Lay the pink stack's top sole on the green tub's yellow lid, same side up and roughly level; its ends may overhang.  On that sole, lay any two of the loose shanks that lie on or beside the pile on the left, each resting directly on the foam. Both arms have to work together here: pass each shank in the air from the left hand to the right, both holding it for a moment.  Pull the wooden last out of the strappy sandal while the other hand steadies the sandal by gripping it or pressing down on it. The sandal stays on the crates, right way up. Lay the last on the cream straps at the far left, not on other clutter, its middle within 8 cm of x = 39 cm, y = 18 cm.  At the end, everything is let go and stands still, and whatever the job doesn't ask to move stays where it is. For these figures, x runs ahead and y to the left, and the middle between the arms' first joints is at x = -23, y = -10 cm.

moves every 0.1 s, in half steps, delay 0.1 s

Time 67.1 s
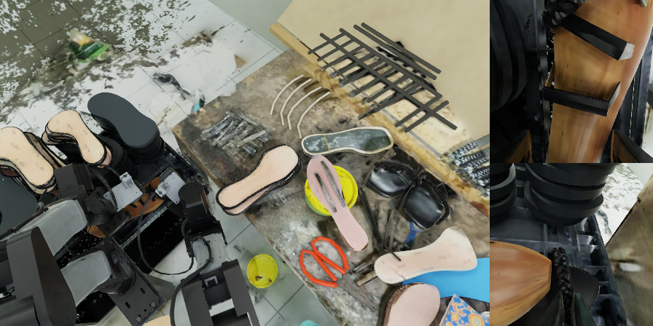C565 R450706331449543575571472564008 L417702309497595531568525431054

L518506502503508492500
L517506501503506492500
L517506501503506492500
L517506501503506492500
L517506501503506492500
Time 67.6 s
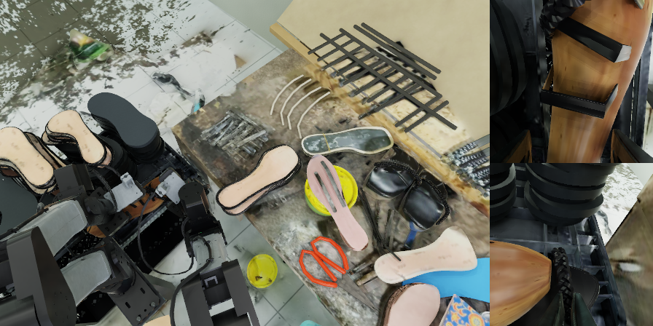C565 R450706331449543575571472564008 L417702309497595532567526430054

L517506501500506492500
L517506501502506493500
L517506501502506493500
L517506501502506490500
L517506501502506490500
L517506501502506490500
L517506501502506493500
L517506501502506493500
L516506499502504493500
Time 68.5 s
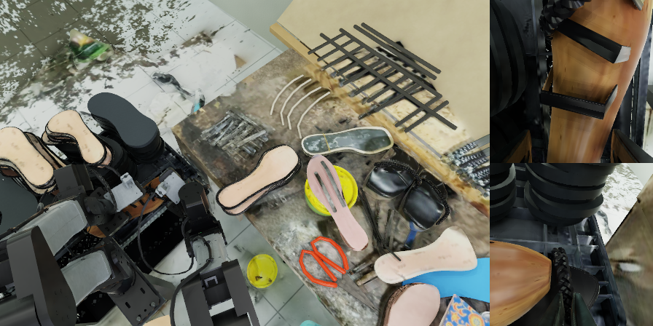C565 R450706331449543575571472564008 L417702309498595532567526430054

L514506498500504494500
L513506499500504494460
L513506499500504494460
L508502506503504497460
L508502506502504496460
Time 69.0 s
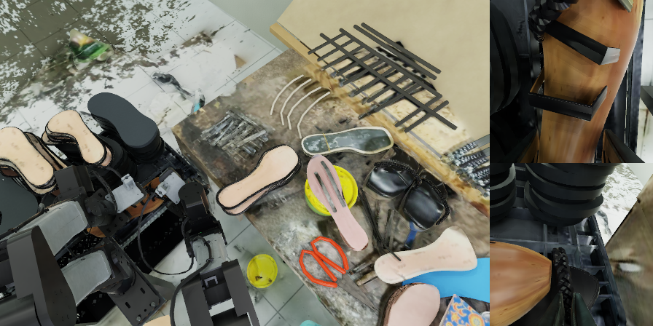C565 R450706331449543575571472564008 L418703308499595532566524429043

L508502506502504496460
L508502506
L508500506504504496490
L503492506501504499490
R500500497 L497482503499504501490
L490472501491506508490
L484460501486506515490
R497498497 L479452495476508527490
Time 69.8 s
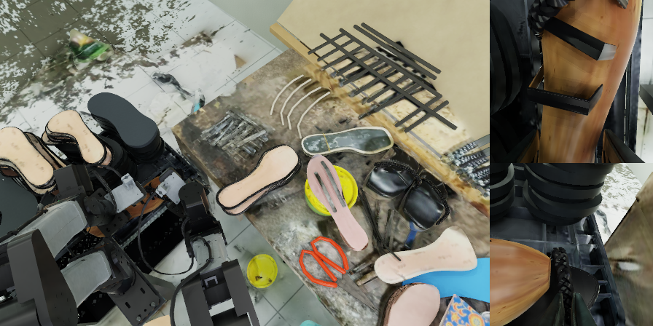C565 R451706331450543575572472564008 L418701308499595530566523428043

R493496495 L476446492470508538490
R493492495 L478440493469510541490
R490492495 L478434493471506542490
R489490494 L468432488474500540490
R488490492 L463432482477498537490
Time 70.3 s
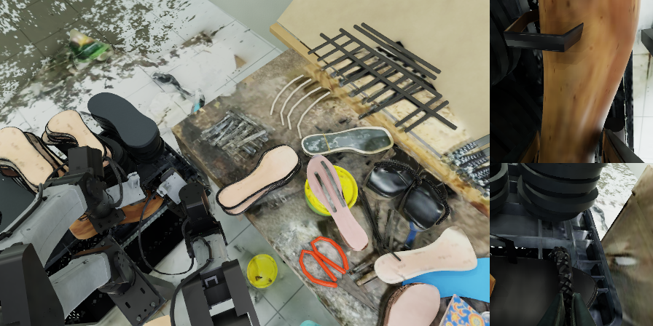C565 R452706331452544576573472562007 L414693304478597510552520417042

R486490494500494500500 L452436473483496532490
R486490494500494500500 L448438466486496526490
R486490494500494500500 L447438462489498523490
R486490494500494500500 L443436463490500522490
R486490494500494500500 L444428467492502521490
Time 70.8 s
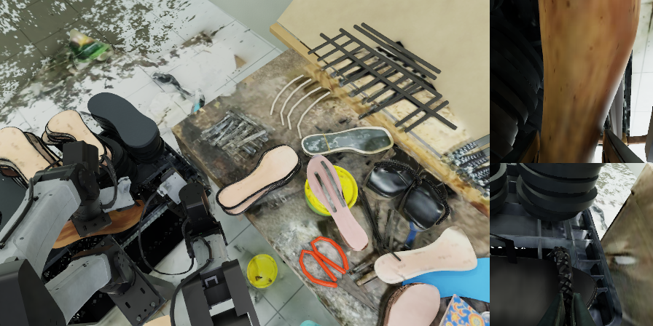C565 R452706331452544576574473562007 L406685296462592496551518416042

R486488494500492500500 L444420470492502521490
R486488494500492500500 L458400484495502515490
R486490494500492500500 L472384498498502510490
R486490494500492500500 L487372506507500499490
R486490494500492500500 L495372507515496492490
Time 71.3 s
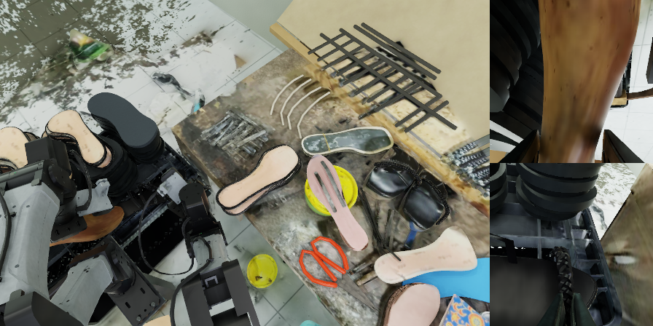C565 R452706331452544576574473562007 L398670291456589491551517416042

R486490494500492500500 L505392503521494481490
R486490494500492500500 L515414505524496473490
R486490494500492500500 L519448507520500477490
R486490494500494500500 L519468512515504484490
R486490494500494500500 L515482516512506492490
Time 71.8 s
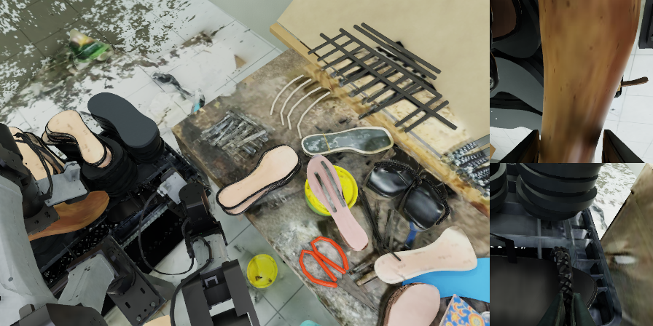C565 R452706331452544576573473562007 L397654289464593496559519421042

R488492495 L507480520513504496490
R489490497 L503478524514504501490
R487490498 L500478524514502501490
R487490498 L499478525514502501490
R487490498 L497478524515502502490
R487490498 L499478525515502502490
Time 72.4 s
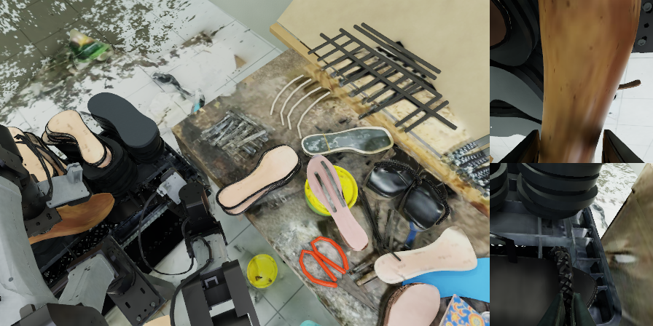C565 R452706331452545576573472562007 L399655289468595496558516420042

R487490498 L499476525515502502490
R487490498 L499476525515502502490
R489492497 L497476524515502502490
R490492498 L497476524514502504490
R492492500 L497476524514502504490
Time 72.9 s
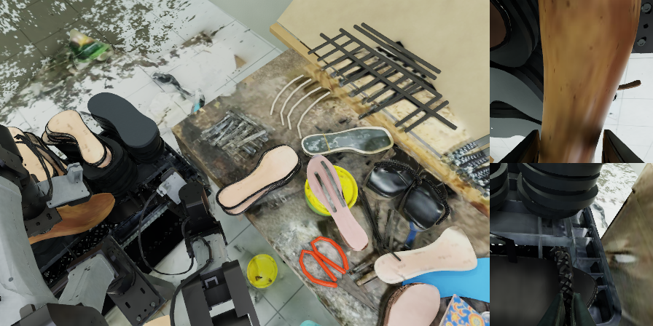C565 R452706331453545575573472563007 L399655289468595496558516420042

R492492500 L497476524514500504490
R492492500 L497476524514500504490
R493492501 L497476524514500504490
R493492501 L496476522514500504490
R494492500 L496476522514500504490
R493492501 L496476522514500504490
R493492501 L497476524514500504490
R493492501 L497476524514500504490
R493492501 L497480521513500502490
R493492501 L498484518513500502490
R493492501 L498486518511500501490
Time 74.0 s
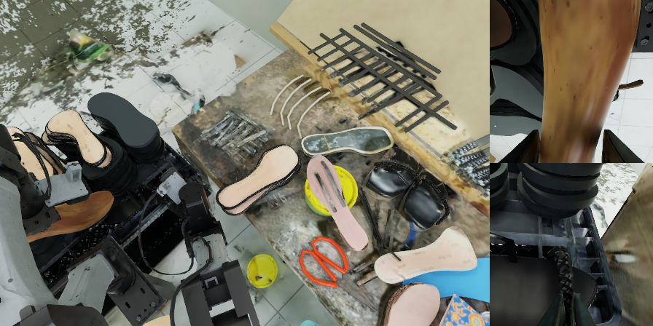C565 R452706331453545575573472563007 L398654289468595497557517420042

R494492500 L498486518511500501490
R494492500501498501524 L500486518511500501490
R496492501501498501524 L500484518510500502490
R497488505503498503514 L499486517510500502490
R495472512510500505500 L498484518511500503490
R495464518514500506500 L498484518511500503490
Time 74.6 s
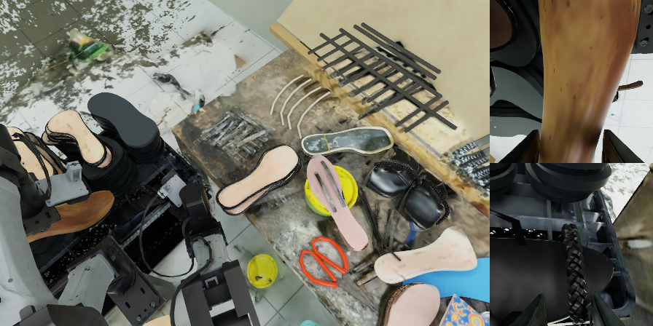C565 R452710328452551571571475566030 L399654289468595497557517420042

R493460519517502507500 L498484518510500502490
R498444513517502507500 L507478523519500494490
R498428504517502507500 L517472531526500484490
R494398473515506508500 L526466538532502476490
R487372450514508509500 L532464541536502471490
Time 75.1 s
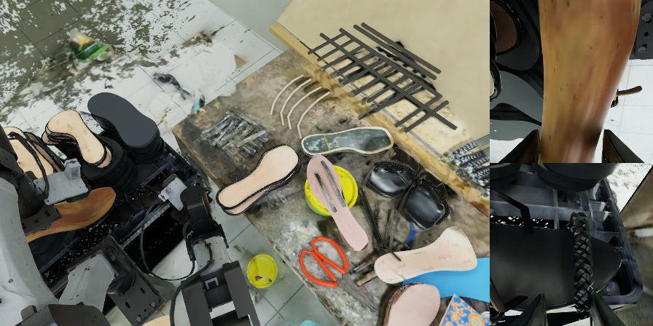C565 R453711325452554569571477567030 L400653291472596501559518421042

R489358421509512510500 L543464545537504467490
R491354409508516515500 L548466548537506464490
R529374407503520516500 L562468557536508465490
R566396412498524515500 L570468563534508466490
R591408419495526515500 L582472571531504472490
